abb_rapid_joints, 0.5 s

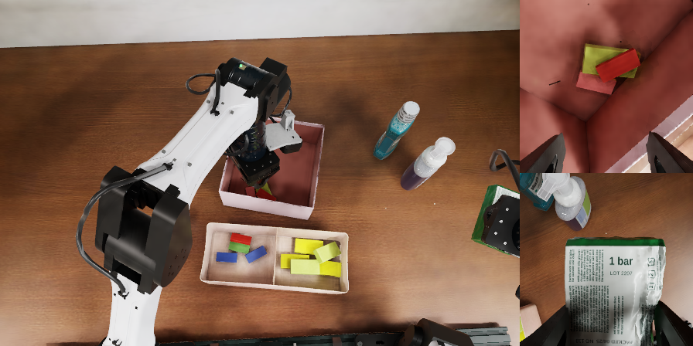R joints -22 54 71 -78 1 2, 184 -332 275, 42 -19 -89, -42 -91 0, 49. L joints -31 127 113 -83 6 31, 336 30 112, -17 -2 -98, -87 -47 16, 52. Camera 65 22 794, 37 -1 -93, -4 -100 -1
T_ROB_R: MoveAbsJ [-22.5,53.6,70.5,-77.6,1.4,2.4], vmax, fine, tool0;
T_ROB_R: g_MoveTo 48.7;
T_ROB_L: MoveAbsJ [-31.3,127.4,113.0,-83.3,5.8,31.1], vmax, fine, tool0;
T_ROB_L: g_MoveTo 52.5;

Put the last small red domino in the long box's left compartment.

T_ROB_R: g_MoveTo 35.9;
T_ROB_L: MoveAbsJ [-36.3,141.3,125.8,-92.6,-0.2,3.7], vmax, fine, tool0;
T_ROB_L: g_MoveTo 52.8;
